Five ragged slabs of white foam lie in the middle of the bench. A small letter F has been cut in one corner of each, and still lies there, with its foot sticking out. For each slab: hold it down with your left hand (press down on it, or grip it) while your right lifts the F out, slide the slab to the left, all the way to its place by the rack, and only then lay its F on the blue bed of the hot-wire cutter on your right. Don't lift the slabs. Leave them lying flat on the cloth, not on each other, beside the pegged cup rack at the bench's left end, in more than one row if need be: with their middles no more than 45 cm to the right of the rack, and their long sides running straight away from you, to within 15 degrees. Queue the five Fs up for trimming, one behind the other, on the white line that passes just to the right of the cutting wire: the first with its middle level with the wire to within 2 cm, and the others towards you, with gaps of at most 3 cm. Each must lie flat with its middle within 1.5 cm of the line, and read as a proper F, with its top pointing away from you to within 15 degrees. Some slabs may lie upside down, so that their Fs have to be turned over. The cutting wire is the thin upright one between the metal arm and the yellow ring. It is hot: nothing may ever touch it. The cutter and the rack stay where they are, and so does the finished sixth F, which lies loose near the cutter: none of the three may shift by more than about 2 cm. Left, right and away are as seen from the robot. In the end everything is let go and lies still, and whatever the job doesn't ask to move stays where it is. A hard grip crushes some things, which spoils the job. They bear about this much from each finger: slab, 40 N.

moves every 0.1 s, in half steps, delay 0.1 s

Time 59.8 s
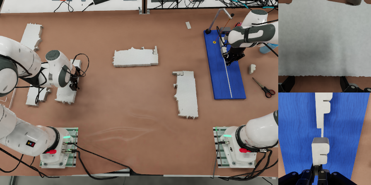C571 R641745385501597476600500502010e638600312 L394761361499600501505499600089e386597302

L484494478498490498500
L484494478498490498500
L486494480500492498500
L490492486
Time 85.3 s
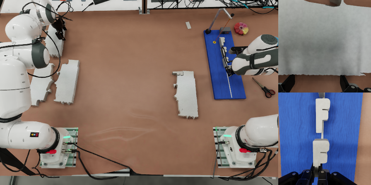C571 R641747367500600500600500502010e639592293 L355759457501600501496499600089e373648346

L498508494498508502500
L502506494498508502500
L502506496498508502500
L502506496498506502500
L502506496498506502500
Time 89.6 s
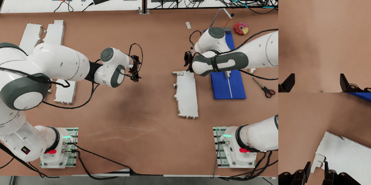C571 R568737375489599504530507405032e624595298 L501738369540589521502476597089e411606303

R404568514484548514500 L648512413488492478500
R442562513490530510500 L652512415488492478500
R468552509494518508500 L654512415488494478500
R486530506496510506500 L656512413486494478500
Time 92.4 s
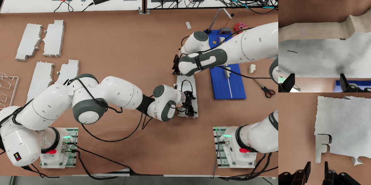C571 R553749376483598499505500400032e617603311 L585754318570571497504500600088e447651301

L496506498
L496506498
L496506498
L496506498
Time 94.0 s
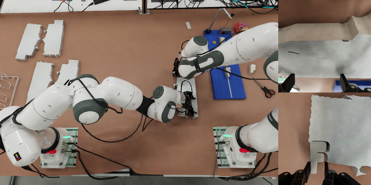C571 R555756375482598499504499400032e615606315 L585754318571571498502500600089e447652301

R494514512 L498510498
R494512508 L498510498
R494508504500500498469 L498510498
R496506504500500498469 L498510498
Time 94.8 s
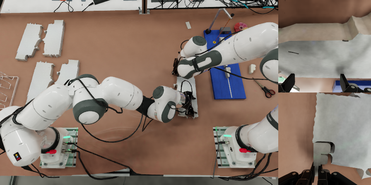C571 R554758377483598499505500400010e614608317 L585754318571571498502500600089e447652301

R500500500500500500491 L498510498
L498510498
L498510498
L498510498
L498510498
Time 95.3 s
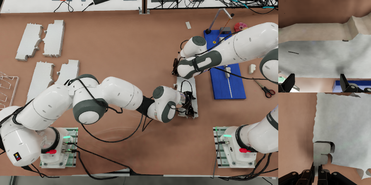C571 R554758377483598499505500400010e614608317 L585754318571571498502500600089e447652301

R500490500 L498510498
R500480500 L498510498
R500460500 L498510498
R500440500 L498510498
R502416498 L498510498
R504398492 L498510498
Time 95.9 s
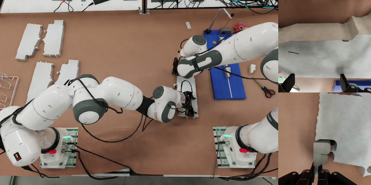C571 R553756378482598500505501400010e615607316 L585754318571571498502500600089e447652301

R528396479498492496491 L498510498
R551398469500482494491 L498510498
R589412454502464490491 L498478498
R623426440504448486491 L498446498
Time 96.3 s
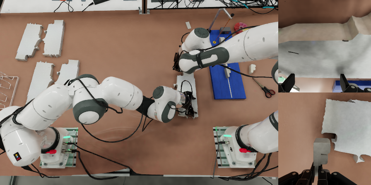C571 R554744379484599501509502400010e618601308 L585754318571571498502500600089e447652301

R657444427504432484491 L498434498
R676454419504424482491 L498424498
R686466414500418482491 L508428516
R688474414498416484491 L515440534
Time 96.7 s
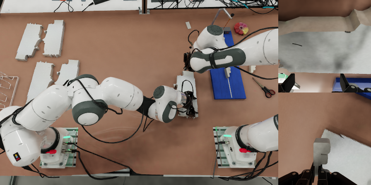C571 R573737373490600499540503409010e624594297 L586751317571570498502501600089e447650299

R686480414496414486491 L529454559
R682482416494414490491 L545460575
R680484416492414494491 L558462583
R676484415490414496491 L570466585
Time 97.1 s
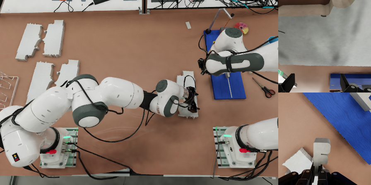C571 R598737364498600495575498434010e630590286 L588748324570572497503501600089e448650298

R674488415488416502491 L570472577
R672492415486416504491 L569478571
R652506421486424508491 L553500551
R631516427486432512491 L537520533
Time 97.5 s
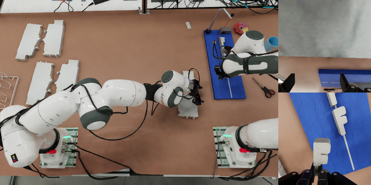C571 R624737356502599489595495471010e636589279 L595747334570572496503502600089e450659297

R597532438488446512491 L526514519
R573542447490456510491 L520500512
R541542463494472508491 L518480510
R518544476496484504491 L518466512
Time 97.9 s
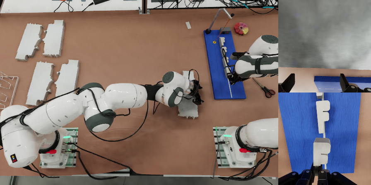C571 R640741349501599484600498496010e639589279 L597754336570571496503502600089e451669296

R506534482498490504491 L514462514
R502522486498494502491 L512464514
R502510488500494502491 L508472512
R502502490 L502484506
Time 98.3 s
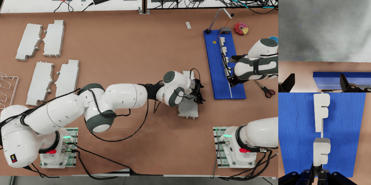C571 R641746347501598483600499500010e639589284 L599751337571570498503501600089e451670296

R502500492 L498492500
R502500490 L498498498
R502500490 L496500496
R502500490 L496500498
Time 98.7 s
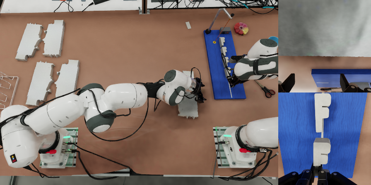C571 R641746347501598483600499502010e639590284 L599749337571571498502500600089e451670296

R500498492
R500496494
R498496498
R498494500 L496500500
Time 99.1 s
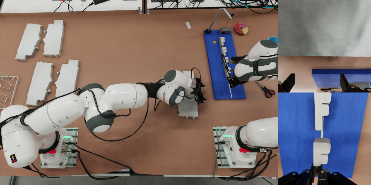C571 R642747346501598482600499503010e639590284 L600749337571571498502500600089e451670296

R498494500 L496500500
R498494500 L496502500
R498496498
R498498498
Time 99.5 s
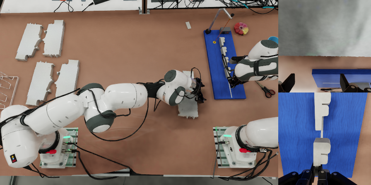C571 R642746346501599483600499503010e639589283 L599749337570571498503500600089e451669296

hold
hold
hold
hold
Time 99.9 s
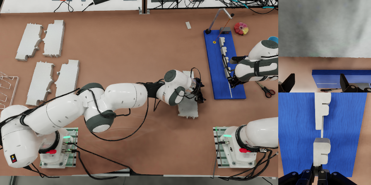C571 R642746346501599483600499503010e639589282 L599749337570571498502500600089e451669296

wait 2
L502518498
L502538498
L502548498
L504552500
L508538502
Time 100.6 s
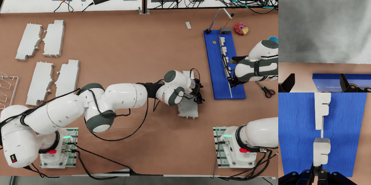C571 R642746346501599483600500502010e639589282 L598753337569572497503501600089e451670296

L514522504502500494500
L516510504502500492500
L518504502504500492500
L516504502504500494500
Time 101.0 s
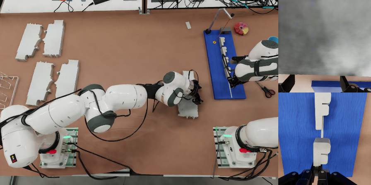C571 R642746346501599483600500502010e639589282 L597756337569573497502502600089e451673296

L516506502504500494500
L516504504504500494500
L516500506504500494500
L500488506504502494500
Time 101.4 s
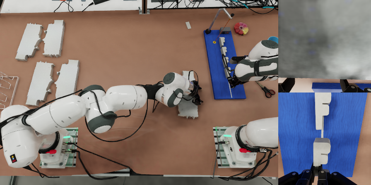C571 R642746346501599483600500502010e639589282 L597758336569573497503502600089e451674296

L482478504504504496500
L450474499504512498500
L418470494502516504500
L378470490502528512500
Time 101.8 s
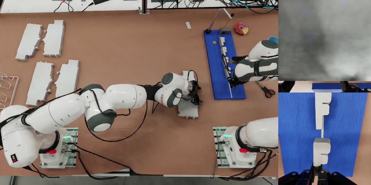C571 R641746346501599483600500502010e639589282 L595758337570572497505500600089e450671298

L344468483502538518500
L312474486506546522500
L290480486506552524500
L278484498507554526500
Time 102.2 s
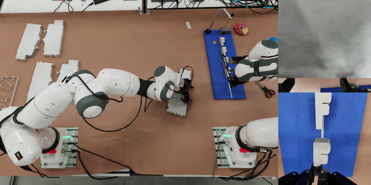C571 R641746346501599483600500502010e639589282 L579757337563576487523498597089e443653308

L276488508507554526500
L281488526512550524500
L289490540514544524500
L299492558516540524500
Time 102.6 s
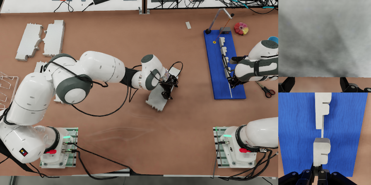C571 R641746346501599483600500502010e639589283 L550757341549584475547499588089e431636316

L307492568516538522500
L316488580516538520500
L324488587518538520500
L334488599518530518500
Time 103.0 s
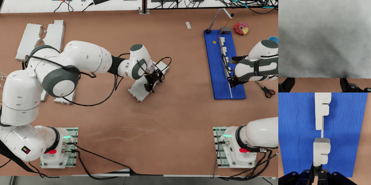C571 R642746346501599483600500502010e639589283 L523759352533590473563500578089e422628319

L344486607518522518500
L354486615518514518500
L362486619518510518500
L366486623518506516500
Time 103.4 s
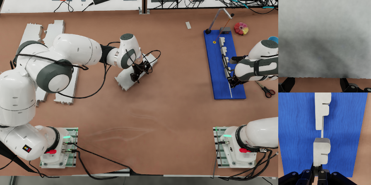C571 R642746346501599483600500502010e639589283 L500760370521595478570501571089e416624321

L369488625518504516500
L371492629516504516500
L375496634516504516500
L381500640516494518500
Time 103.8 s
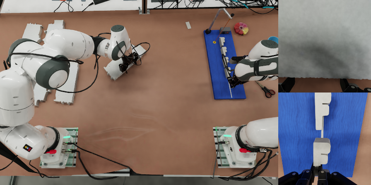C571 R642746346501599483600500502010e639589283 L479760389511598487571502571089e412623323

L389508646516482518500
L391512648514472516500
L393514648514466516500
L387510644510462512500
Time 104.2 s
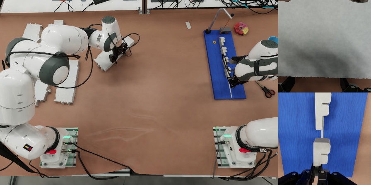C571 R642746346501599483600500502010e639589283 L460761408503600495564502577089e410626326

L381504642506460508500
L371500633504458504500
L365496629502456500500
L362496619502454498500
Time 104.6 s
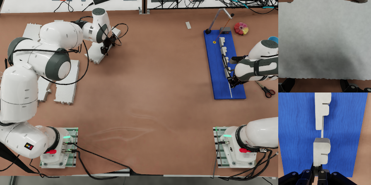C571 R642746346501599483600500502010e639589283 L439762427498600498547503588089e406632333

L362498611502452496500
L362498601502452494500
L360498593502450494500
L372498577502456494500
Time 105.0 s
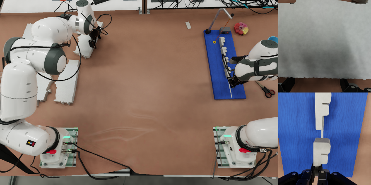C571 R642746346501599483600500502010e639589283 L415762442497600498526503597089e398638339

L387496566502460494500
L417496550502468494500
L443494541502474494500
L477494530504484494500
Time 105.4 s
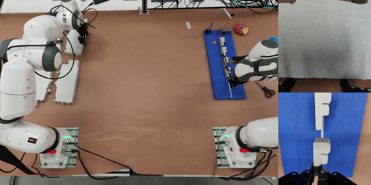C571 R642746346501599483600500502010e639589283 L394762449498600498507502600089e390642342

L500494522504490494500
L512494516504494496500
L514494516504496496500
L514494516504496496500
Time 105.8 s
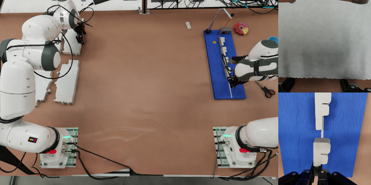C571 R642746346501599483600500502010e639589283 L391762450498600498503502600089e389643343

L514494516504498496500
L510494516
L504496512
L502500508
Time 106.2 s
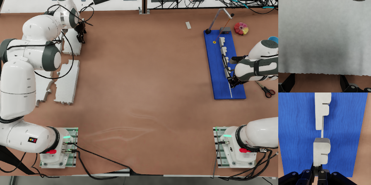C571 R642746346501599483600500502010e639589283 L393761452500600499501501600089e389643343

hold
hold
hold
hold
